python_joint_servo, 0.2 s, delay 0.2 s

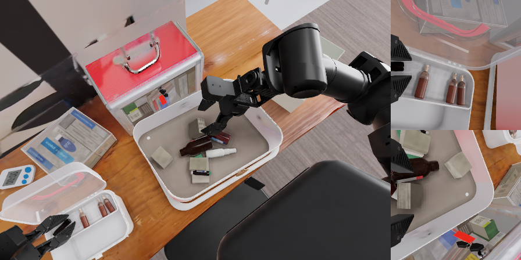R joints -23 -50 20 -141 -57 88 11, 368 -127 163, 26 43 -86, 87 -49 2, 69. L joints 70 81 50 -106 24 2 -52, 357 378 114, 24 -47 -85, -97 -20 -16, 24. Camera 164 53 821, 27 -20 -94, -59 -81 0
right.servo_j([-0.393, -0.874, 0.343, -2.466, -0.999, 1.539, 0.200])
right.gripper.move(0.069)
left.servo_j([1.215, 1.406, 0.866, -1.852, 0.419, 0.037, -0.910])
left.gripper.move(0.024)

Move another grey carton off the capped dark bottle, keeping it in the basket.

right.servo_j([-0.400, -0.889, 0.349, -2.458, -1.008, 1.528, 0.192])
left.servo_j([1.216, 1.406, 0.865, -1.851, 0.419, 0.036, -0.908])
left.gripper.move(0.025)
